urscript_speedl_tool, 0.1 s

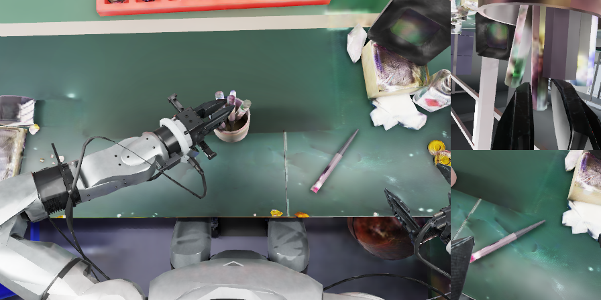R 267 510 10, -33 59 74, 91 0 41, 82. L -21 538 137, 75 36 56, -64 15 76, 11. Camera 701, -4 99 11, 100 4 0

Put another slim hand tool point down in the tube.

speedl(in_tool([0.000, 0.000, 0.000, 0.00, 0.00, 0.00]), a=5) # right
rq_move(0) # right
speedl(in_tool([0.000, 0.000, 0.000, 0.00, 0.00, 0.00]), a=5) # left
rq_move(255) # left
